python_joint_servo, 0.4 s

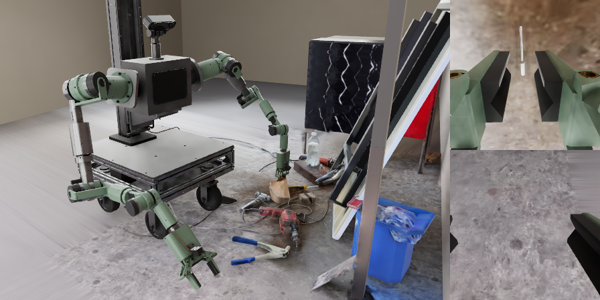R joints 108 -87 -68 -81 13 52 -8, 735 -433 200, 74 0 -67, -1 -100 -1, 75. L joints 104 53 -70 -82 -45 54 -16, 319 690 33, 0 0 -100, -8 -100 0, 18. Torso joints 46. Base. Camera 1438 -1205 1028, -60 72 -34, 77 64 0
right.servo_j([1.891, -1.513, -1.184, -1.407, 0.229, 0.915, -0.134])
right.gripper.move(0.075)
left.servo_j([1.818, 0.925, -1.216, -1.439, -0.783, 0.934, -0.279])
left.gripper.move(0.018)
torso.move(0.046)
base.move(0.000, 0.000, 0.000)

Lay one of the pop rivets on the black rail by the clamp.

left.servo_j([1.818, 0.934, -1.215, -1.423, -0.780, 0.926, -0.280])
left.gripper.move(0.020)
